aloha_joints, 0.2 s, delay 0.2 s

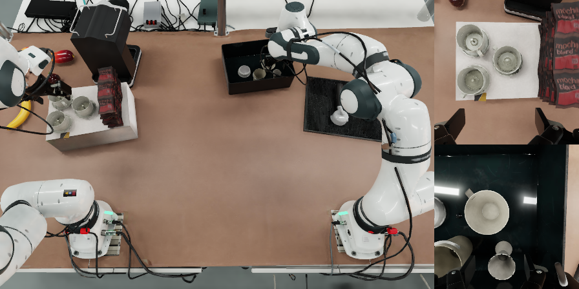R joints 19 44 3 -79 -2 125 15, 682 -253 89, 2 0 -100, 14 -99 0, 67. L joints 3 -47 5 -152 4 115 -4, 348 588 345, 17 3 -98, 16 -99 0, 89. Camera -191 18 1187, 40 1 -92, 0 -100 -1
[0.061, -0.822, 0.081, -2.652, 0.075, 2.011, -0.063, 1.00, 0.338, 0.770, 0.049, -1.382, -0.038, 2.180, 0.258, 0.75]

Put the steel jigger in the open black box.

[0.061, -0.822, 0.081, -2.652, 0.075, 2.011, -0.063, 1.00, 0.366, 0.593, 0.050, -1.487, -0.038, 2.122, 0.292, 0.86]
